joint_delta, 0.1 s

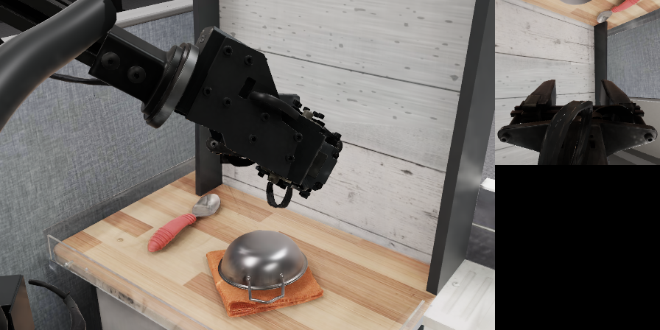R joints -43 -16 48 73 75 -117, 250 -36 193, 69 56 -45, -62 78 2, 49. Camera -112 -297 403, 70 55 -45, 62 -78 0

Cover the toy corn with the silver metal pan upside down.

R535451452488504590501
